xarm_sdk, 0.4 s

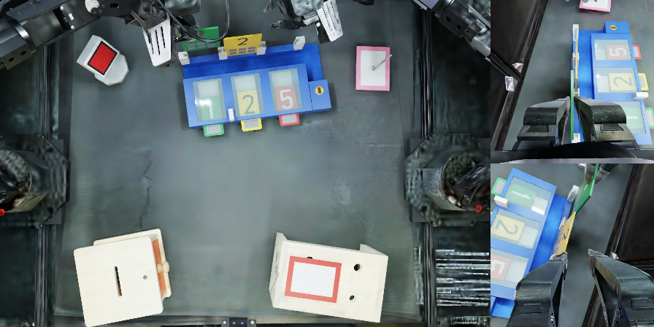R 290 -63 202, -8 70 -71, 87 40 30, 21. L 276 75 165, 10 -66 -75, -99 -14 -1, 3. Camera -1 1 853, 5 -2 -100, 0 -100 2
right.set_servo_cartesian([289.7, -62.9, 201.6, 157.2, -39.7, 129.6])
right.set_gripper_position(286)
left.set_servo_cartesian([275.9, 74.7, 164.7, -179.2, -41.6, -82.2])
left.set_gripper_position(36)

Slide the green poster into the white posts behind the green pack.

right.set_servo_cartesian([289.7, -62.8, 201.7, 157.2, -39.7, 129.6])
right.set_gripper_position(293)
left.set_servo_cartesian([270.8, 74.4, 151.1, -179.8, -41.0, -82.2])
left.set_gripper_position(0)
